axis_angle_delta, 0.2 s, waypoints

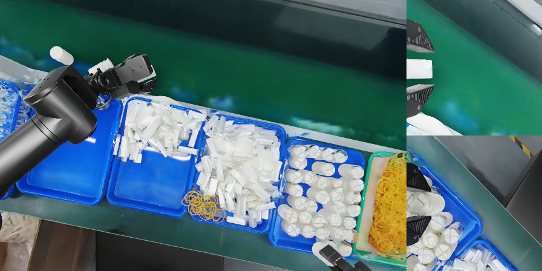R 136 -505 203, 0 1 -100, 83 56 1, 37. L 642 -28 86, 40 -30 -87, -89 -35 -29, 52. Camera 424 -180 920, 3 -1 -100, -1 -100 1

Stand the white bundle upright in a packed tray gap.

right position: -0.1 0.1 -0.6; rotation: -0.93 -0.36 0.02 1.1; gripper: 2.6
left position: 0.0 0.2 -0.6; rotation: 0.70 0.03 0.71 0.6; gripper: 5.2
